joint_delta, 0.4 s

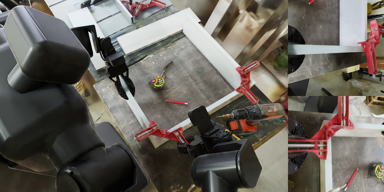R joints 41 -80 -31 -140 -26 47 62, 271 -274 165, -5 40 -91, 98 -16 -13, 29. L joints 5 37 -24 -133 -15 32 -76, 251 33 103, -12 -72 -69, -99 16 0, 19. Camera 52 -307 950, 27 32 -91, 77 -64 0

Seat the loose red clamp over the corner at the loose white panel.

R484474519491459512459471 L500499496501498502501481
